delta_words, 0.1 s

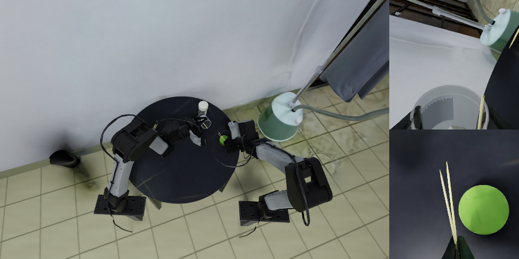R 172 900 449, -42 80 43, 87 24 43, 2. L 68 849 528, 87 5 49, 10 96 -28, 48. Camera 962, 2 87 50, 100 -2 0

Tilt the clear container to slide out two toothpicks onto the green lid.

R right 21 down 7 away 7 tipaway 4 tipright 4 close 2 L right 3 down 7 near 11 tipnear 7 ccw 1 tipright 2 close 5
